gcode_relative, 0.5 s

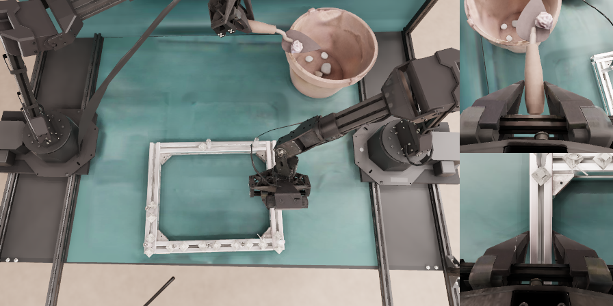R -166 -138 22, -52 -2 -85, -4 100 0, 30. L 235 -50 254, -9 -64 -76, -99 16 -2, 27. Camera -302 -6 895, 31 -1 -95, 2 -100 1

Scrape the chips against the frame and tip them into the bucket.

T1 G91 G1 X0.0 Y0.0 Z0.0 A0.0 B0.0 C0.0 S0.0
T2 G91 G1 X41.3 Y-38.6 Z2.7 A1.3 B-17.8 C-9.6 S16.2
